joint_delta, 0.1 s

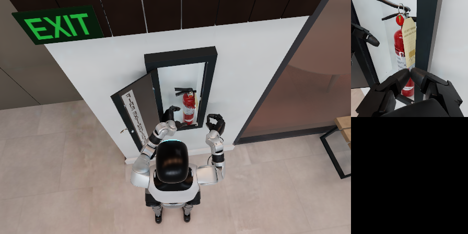R joints -15 -24 -12 -33 46 67 -57, 345 -193 955, 81 56 -19, 56 -83 -1, 0, tips -10 85 128, -8 91 124, -48 46 59. L joints -53 3 -22 -6 -53 83 73, 352 -53 962, 29 -79 -54, 94 35 -1, 82, tips 10 35 126, 12 133 135, 45 45 60. Camera -199 -20 1946, 48 1 -87, -2 -100 -2

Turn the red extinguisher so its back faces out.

Rt500500500 L472478482571537442498512t501498500i501503500
